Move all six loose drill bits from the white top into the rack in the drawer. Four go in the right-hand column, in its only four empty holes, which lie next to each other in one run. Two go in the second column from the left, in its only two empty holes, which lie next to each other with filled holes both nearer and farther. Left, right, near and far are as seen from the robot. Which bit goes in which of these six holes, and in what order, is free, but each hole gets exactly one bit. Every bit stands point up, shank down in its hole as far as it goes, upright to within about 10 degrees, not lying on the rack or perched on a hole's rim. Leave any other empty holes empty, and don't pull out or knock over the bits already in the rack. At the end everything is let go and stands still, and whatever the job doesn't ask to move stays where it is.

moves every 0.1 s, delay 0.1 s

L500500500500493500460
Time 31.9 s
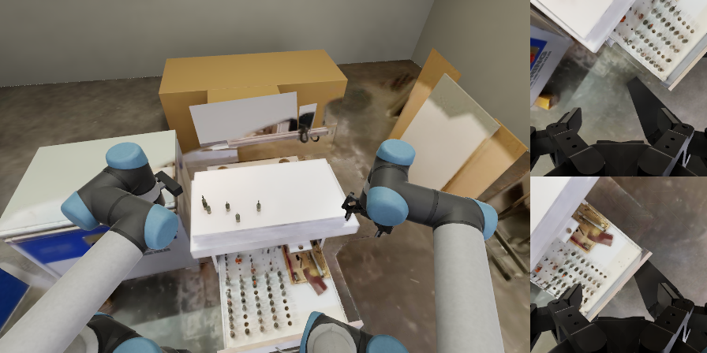C546 R572671360500600497578498437085 L423672357501600498576498435085

L500500500500486500460
L500500500500477500460
L500500500499473500471
L500500499499481500486
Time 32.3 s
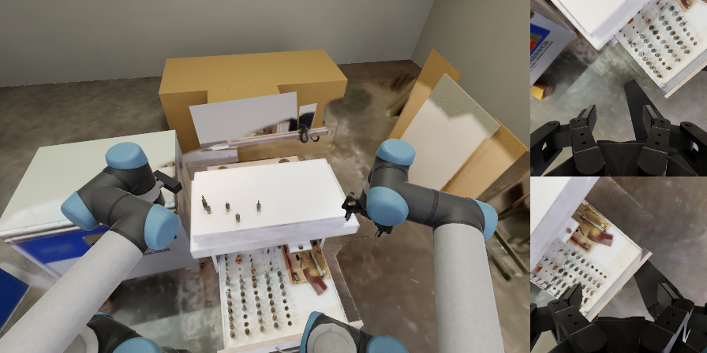C546 R572671360500600497578498437085 L423672357501600499587498451049

L500501499500492500495
hold
hold
hold
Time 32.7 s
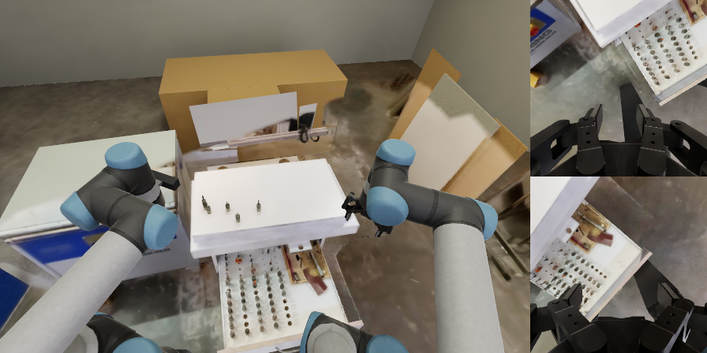C546 R572671360500600497578498437085 L423671357502600499592498461039

L499501499
hold
L502502504499498501500
L511507516499495500500
L523514533498491500500
L536522549498487500500
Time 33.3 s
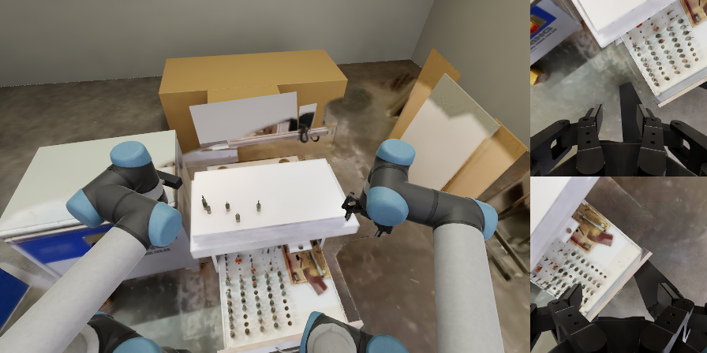C546 R572671360500600497578498437085 L424672359501600498593498463039

L547531561497484500500
L556542567497481500500
L561553568497480500500
L562563564497479501500
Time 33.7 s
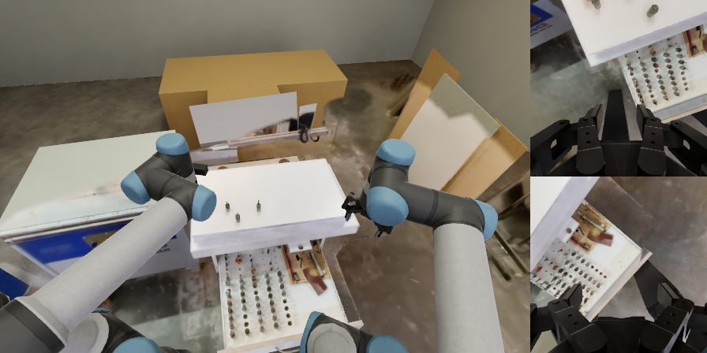C546 R572671360500600497578498437085 L442686382502600494599497485039

L560568557497480501500
L556569548497481501500
L548564537497484501500
L537552526498488501500
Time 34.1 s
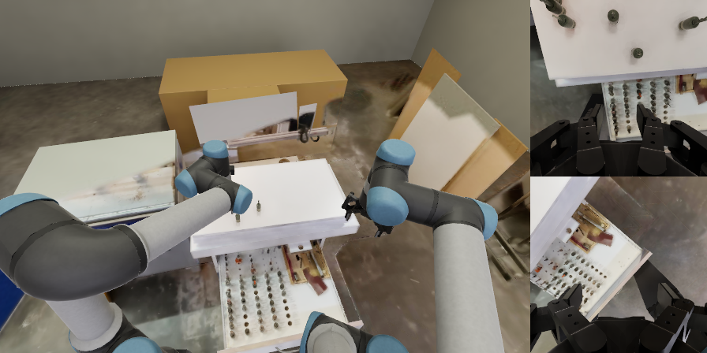C546 R572671360500600497578498437085 L463710401502600491599499510039

L523533515498493501500
L511515507499497500500
L504504503
L502500501
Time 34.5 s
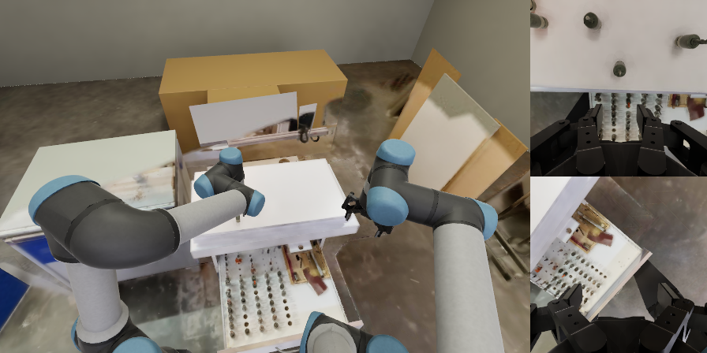C546 R572671360500600497578498437085 L471722406502599489598500519039

hold
hold
L499517510
L494550527
L491565533
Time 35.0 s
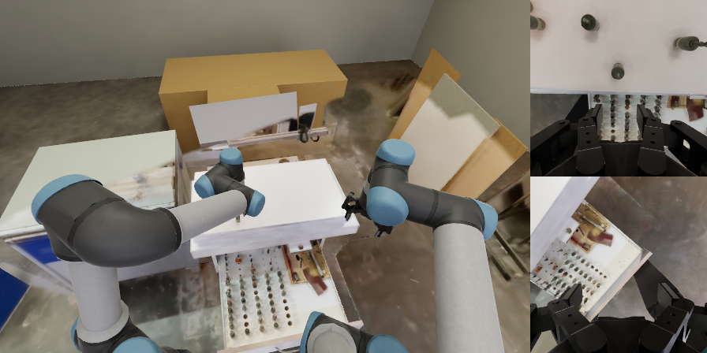C546 R572671360500600497578498437085 L471723407502599489598500519039

L492543521
L497513507
hold
hold
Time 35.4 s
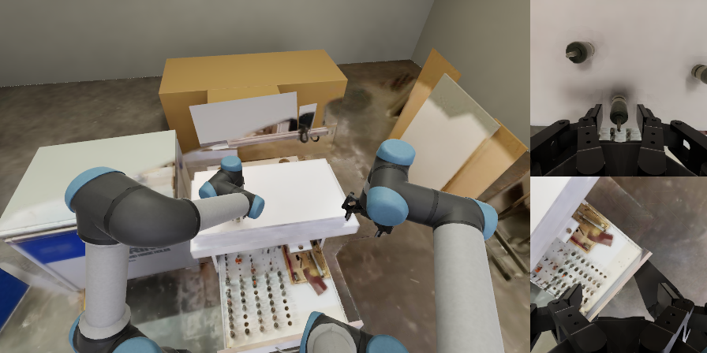C546 R572671360500600497578498437085 L469739415502599489598500519039

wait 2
L499500500501500500460
L499500500501500500460
L499500500500500500461
L500499500500500500476
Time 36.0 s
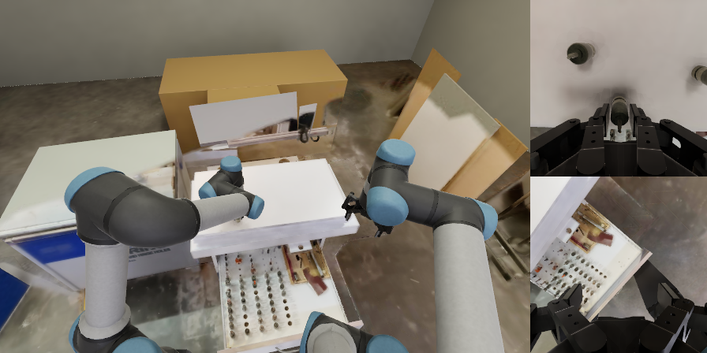C546 R572671360500600497578498437085 L469739415502599490598500519020

L500500500500500500483
L500500500500500500483
L500500499500500500483
hold
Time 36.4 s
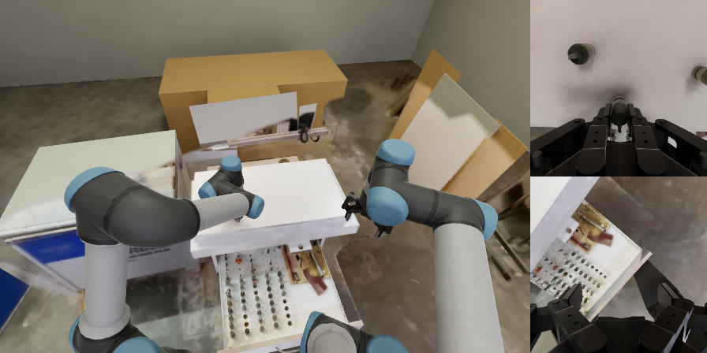C546 R572671360500600497578498437085 L469739415502599490598500519017

hold
hold
hold
L500491500
L500482500
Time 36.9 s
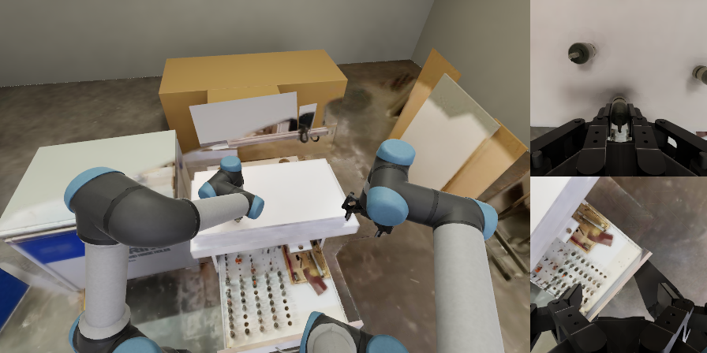C546 R572671360500600497578498437085 L469739415502599490598500519017

L503466498
L505458496
L511452486
L516453479
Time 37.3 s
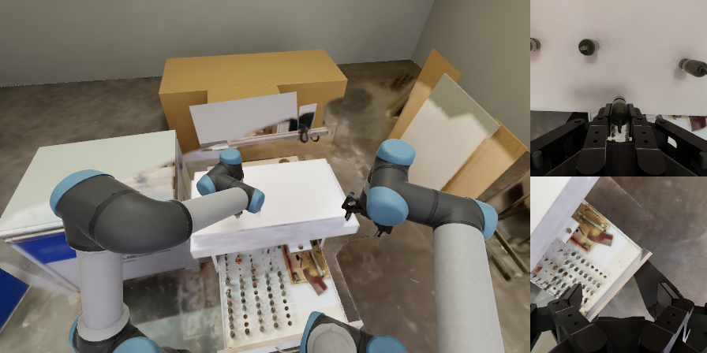C546 R572671360500600497578498437085 L470727414502599489598500519017

L519463475
L518473477
L510488486
L505495494
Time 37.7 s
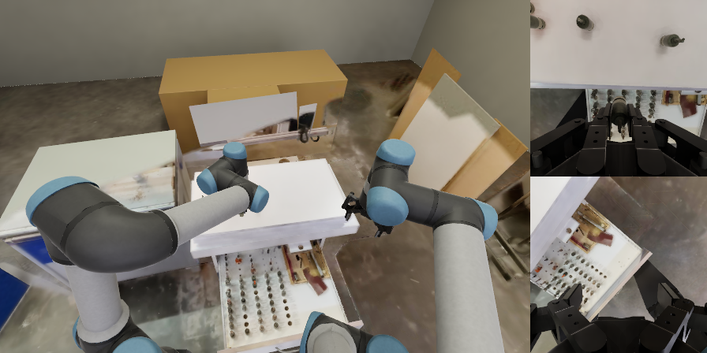C546 R572671360500600497578498437085 L475715406502599490598500519017

L500500499
hold
L505505497
L520518493
L540537484
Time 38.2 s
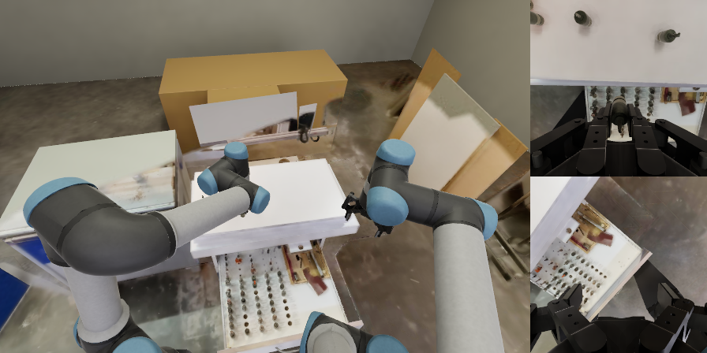C546 R572671360500600497578498437085 L477715405502599490598500519017

L558556473
L569571459
L575581445
L574586430
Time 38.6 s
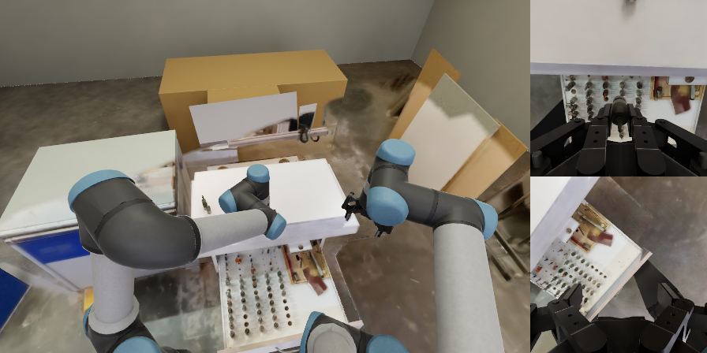C546 R572671360500600497578498437085 L494731397503599490598499519017

L567586419
L555582410
L542576407
L529567410
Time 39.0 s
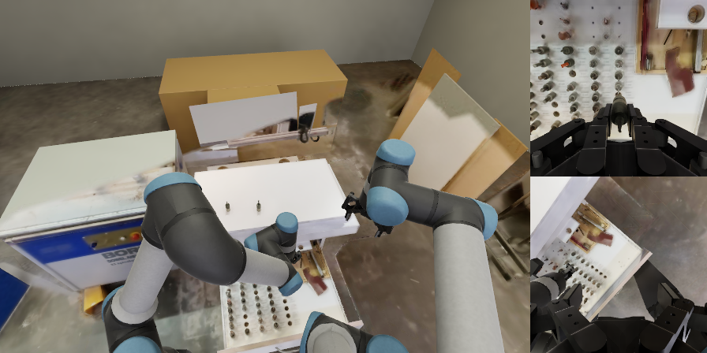C546 R572671360500600497578498437085 L519762369503599490598499519017

L517557418
L507545431
L501533447
L498520467
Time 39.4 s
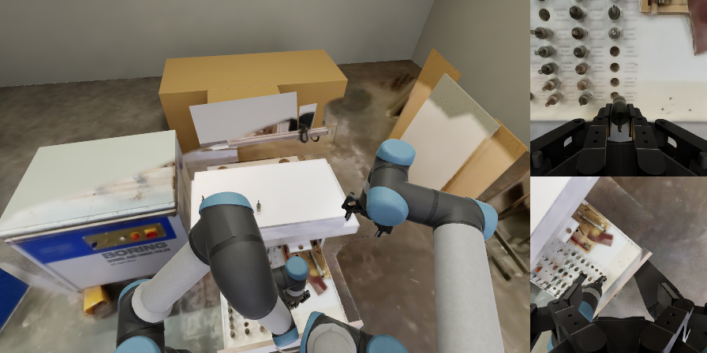C546 R572671360500600497578498437085 L527783339503599490598499519017

L498510485
L498503496
L498502499
L499501499
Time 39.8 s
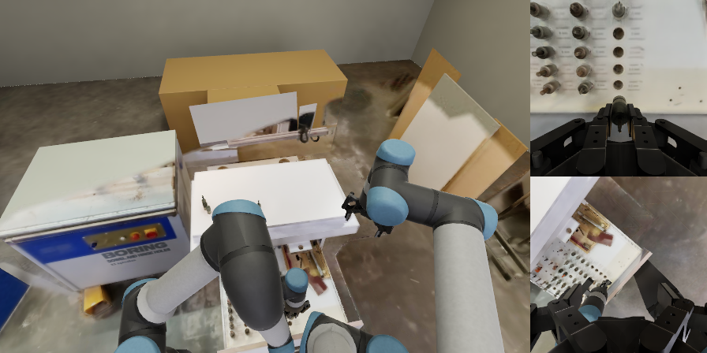C546 R572671360500600497578498437085 L527788331502599490598500519017

L499501499
L499501499
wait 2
L500512499
L501536499
L501557499
L500554499
L500529499
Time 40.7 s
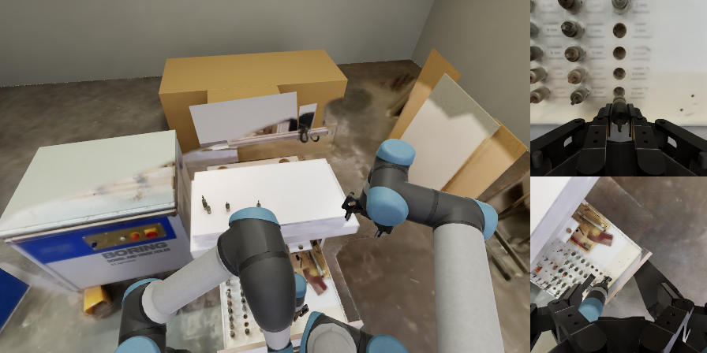C546 R572671360500600497578498437085 L527801330502599490598500519017

L500508500
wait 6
L501500500
L502501500
L501502501
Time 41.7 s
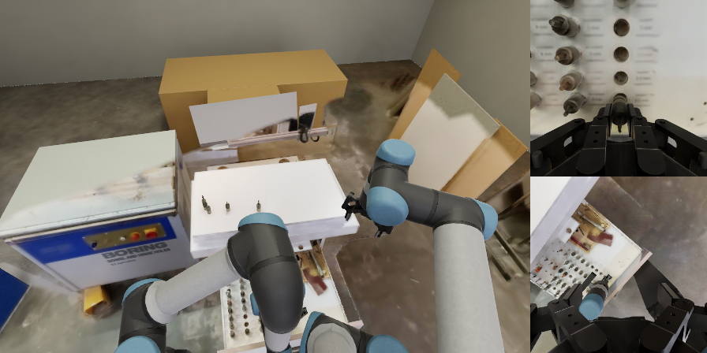C546 R572671360500600497578498437085 L527806330502599490598500519017

L501503500
L499504500
L500503500
L499503500
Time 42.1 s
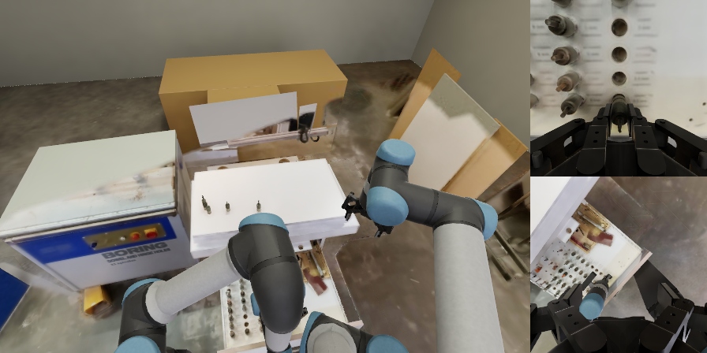C546 R572671360500600497578498437085 L527806330502599490598500519017

L500503500
L499504500
L499504500
L499504500
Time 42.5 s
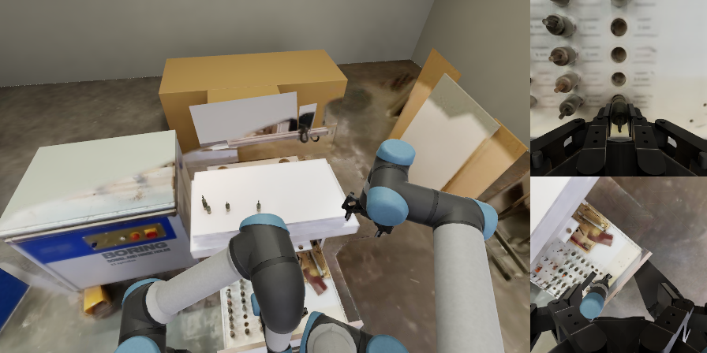C546 R572671360500600497578498437085 L527807330502599490598500519017

L499504500
L499504500
L499503500
L499503500
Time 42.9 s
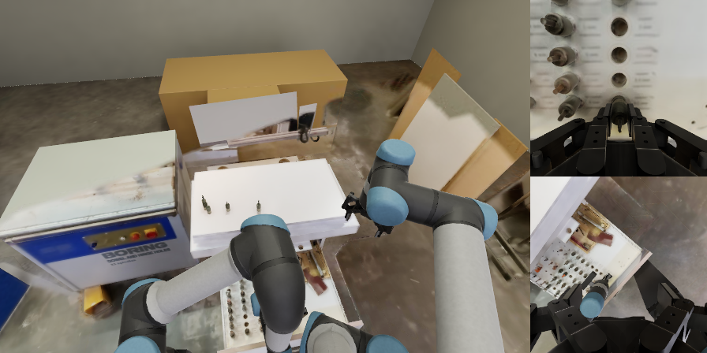C546 R572671360500600497578498437085 L527808330502599490598500519017

L499504500
L499504500
L499504500
L499503500
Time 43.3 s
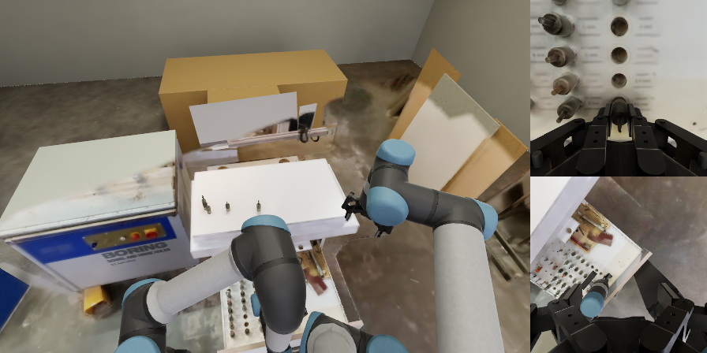C546 R572671360500600497578498437085 L527809330502599490598500519017

L499504500
L499504500
L499504500
L499504500
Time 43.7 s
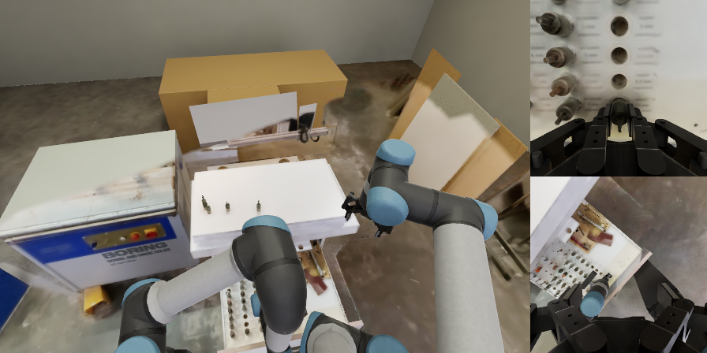C546 R572671360500600497578498437085 L527810330502599490598500519017

L499504500
L499504500
L499503500
L499502500
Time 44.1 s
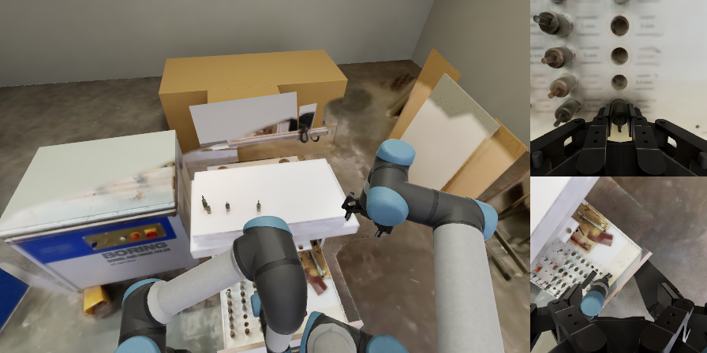C546 R572671360500600497578498437085 L527810330502599490598500519017

hold
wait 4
L500500500500500500514
L500500500500500500513
L500500500500500500513
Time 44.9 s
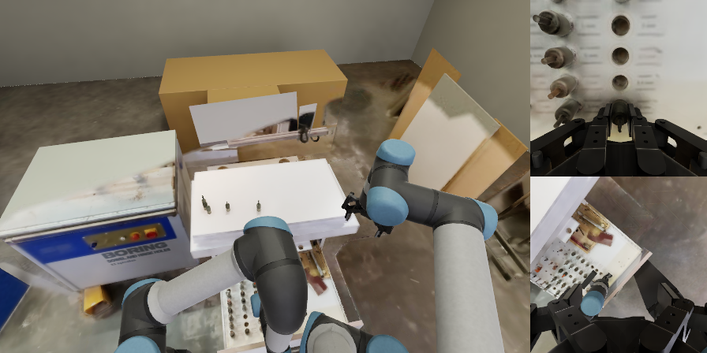C546 R572671360500600497578498437085 L527811330502599490598500519020

L500500500500500500507
hold
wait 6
L500492500
L500483500
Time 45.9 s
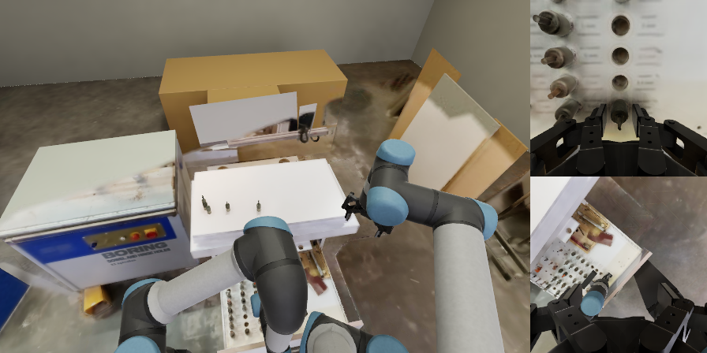C546 R572671360500600497578498437085 L527811330502599490598500519030

L500467500
L500457500
L497447509
L493444518
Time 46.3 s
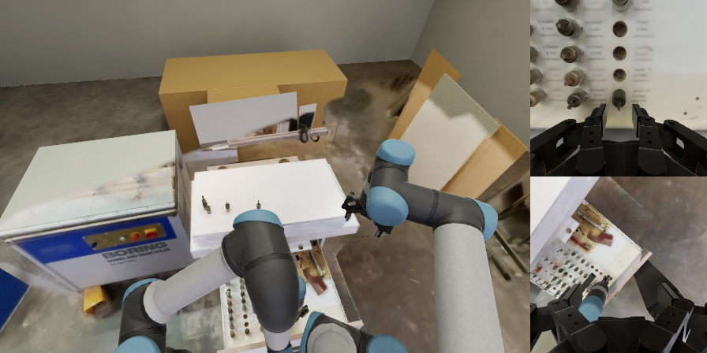C546 R572671360500600497578498437085 L527799330502599490598500519030

L487445531500500500510
L484449538501500500510
L481454545502500501510
L482456546
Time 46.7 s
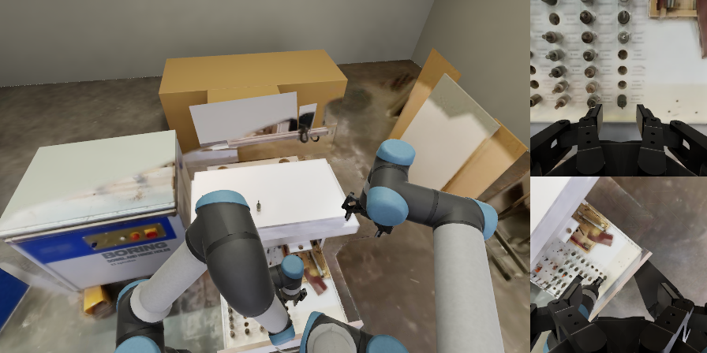C546 R572671360500600497578498437085 L523780342502600490598500519039

L482457548
L482457548502500500500
L481458549
L481459549
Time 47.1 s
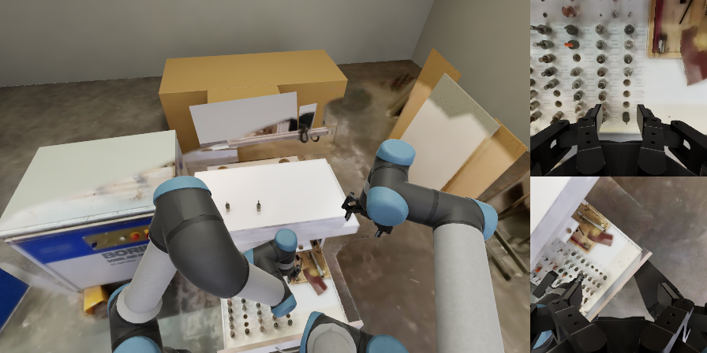C546 R572671360500600497578498437085 L516765359501600492598501519040

L481460550502500500500
L481460551
L480460551503500500500
L480460551
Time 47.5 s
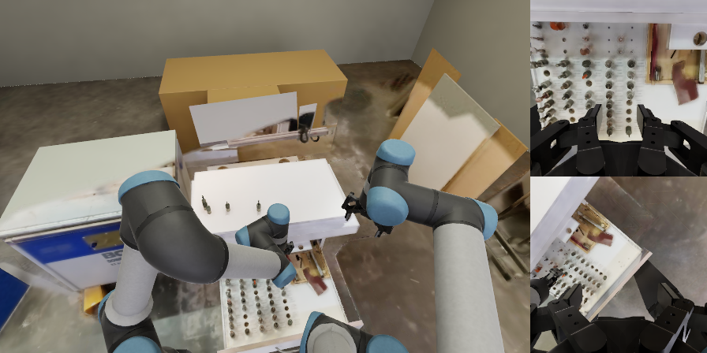C546 R572671360500600497578498437085 L509752377501600494598501519040

L480460551
L480461551502500500500
L480461551
L480461551503500500500
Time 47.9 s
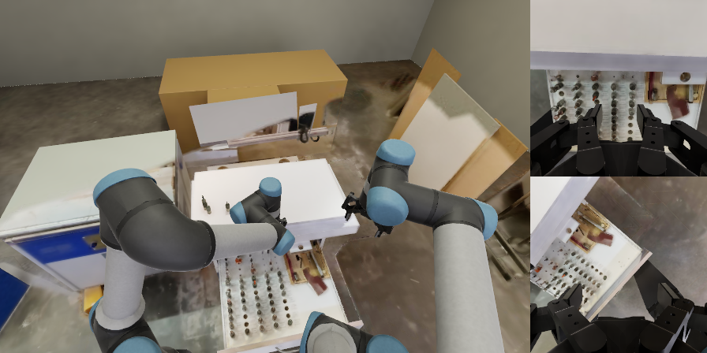C546 R572671360500600497578498437085 L503740393501600495598500519040

L481462549
L481465546502500501500
L484473537502500501500
L487478530
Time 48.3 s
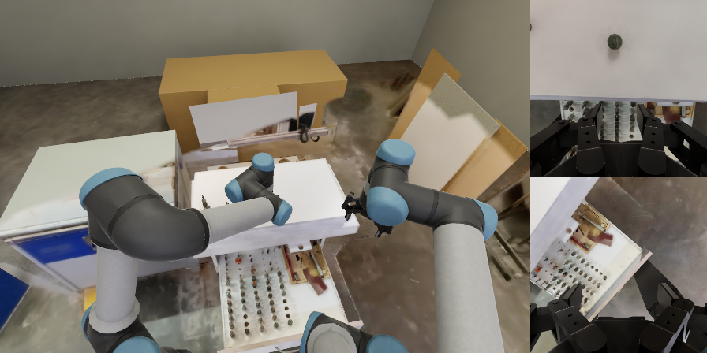C546 R572671360500600497578498437085 L496725413500600498598500519040

L493489516
L497495507
hold
hold
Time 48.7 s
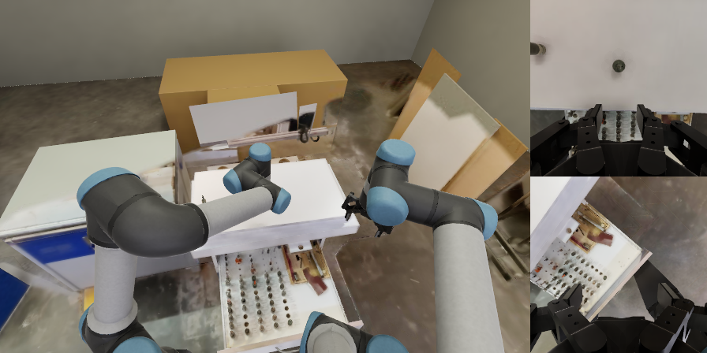C546 R572671360500600497578498437085 L494721418500600499598500519040

hold
L498517514
L493549537
L489564546
L491543529
L497513509
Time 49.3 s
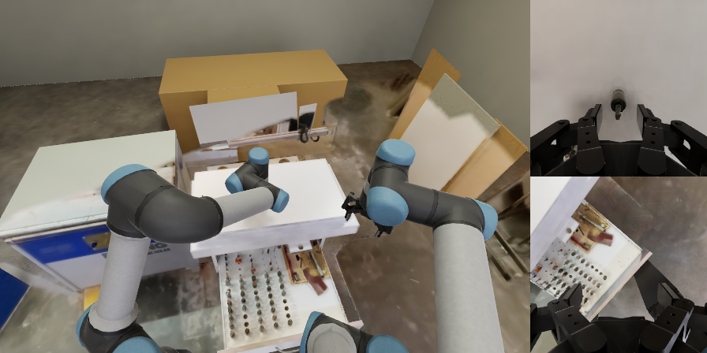C546 R572671360500600497578498437085 L492735428500600499598500519040

hold
hold
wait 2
L500500500501500500460
L500500500501500500460
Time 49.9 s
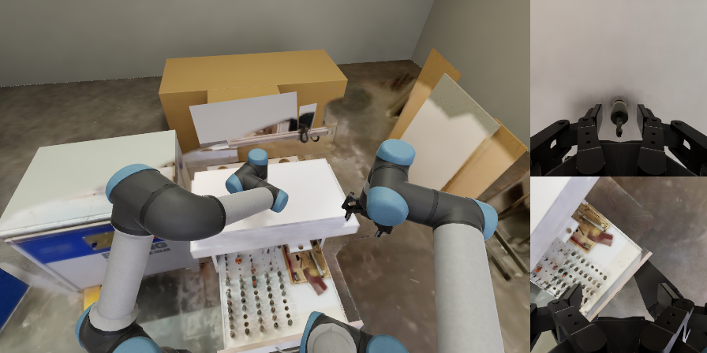C546 R572671360500600497578498437085 L491738431500600499598500519040

L500500500500500500460
L500499499500500500476
L500500499500500500483
L500500500500500500483
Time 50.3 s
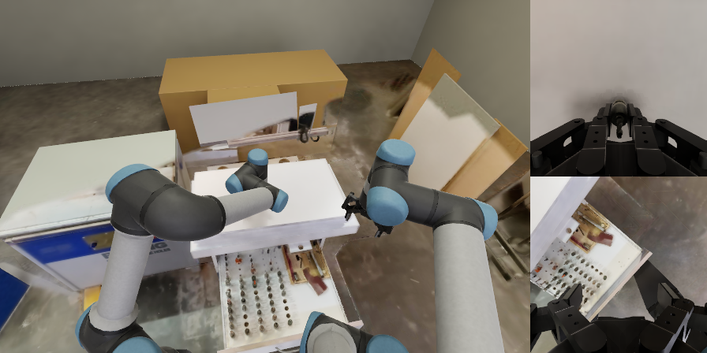C546 R572671360500600497578498437085 L491738431500600500598500519017

L501500500500500500483
hold
hold
hold
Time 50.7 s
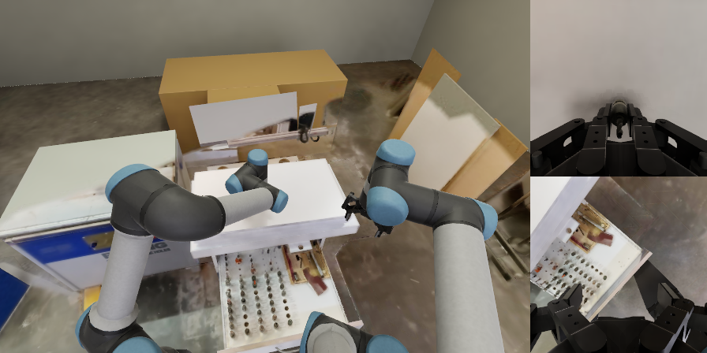C546 R572671360500600497578498437085 L491738431500600500598500519017

hold
L500492500
L500484500
L501470497
L502462495
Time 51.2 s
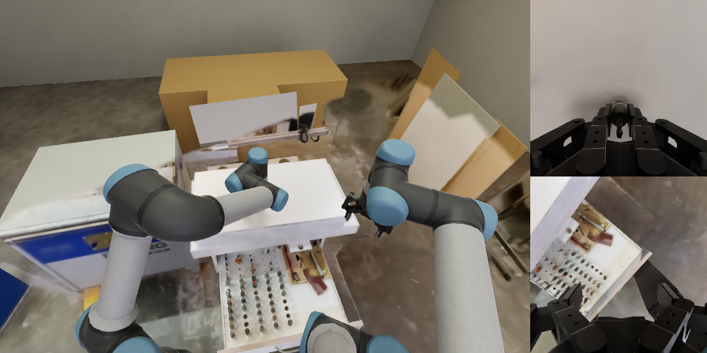C546 R572671360500600497578498437085 L491735430500600499598501519017

L506454485
L509451476
L512455467
L512461465
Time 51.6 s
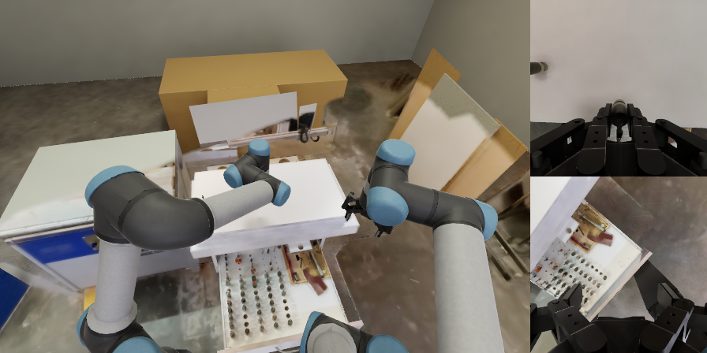C546 R572671360500600497578498437085 L493720424500600500598500519017

L510472469
L508478474
L504489485
L502495493
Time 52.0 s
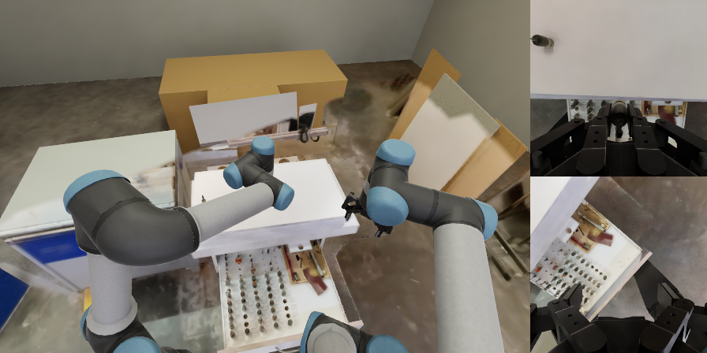C546 R572671360500600497578498437085 L497710414500600500598500519017

hold
hold
L504504497
L513517491
L527537481
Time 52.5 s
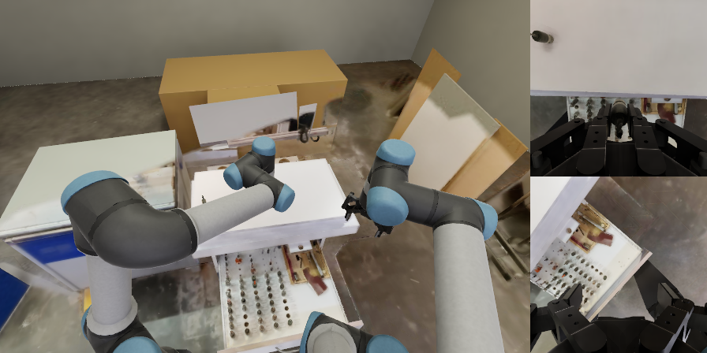C546 R572671360500600497578498437085 L498710412500600500598500519017

L538557469
L546573457
L547582445
L544588433
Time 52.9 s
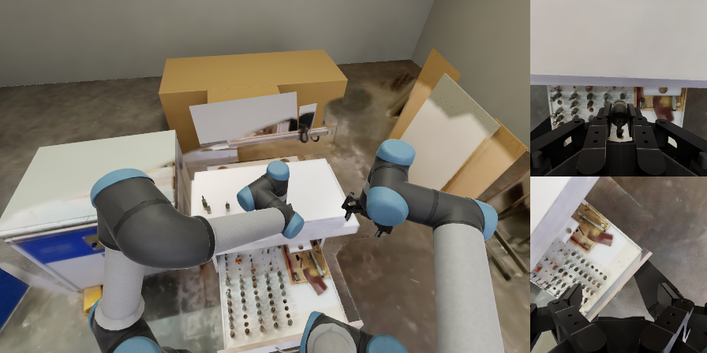C546 R572671360500600497578498437085 L511731400500600500598500519017

L536589423
L527586417
L516579415
L505569417
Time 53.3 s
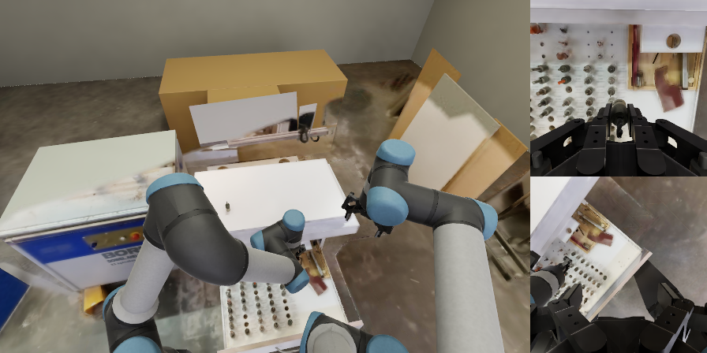C546 R572671360500600497578498437085 L524762373500600500598500519017

L496559423
L489548433
L487537445
L487525459
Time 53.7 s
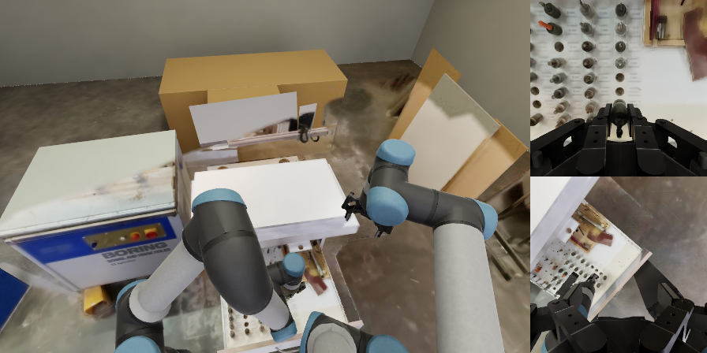C546 R572671360500600497578498437085 L523781348500600500598500519017

L491515475
L495507489
L498503498
hold
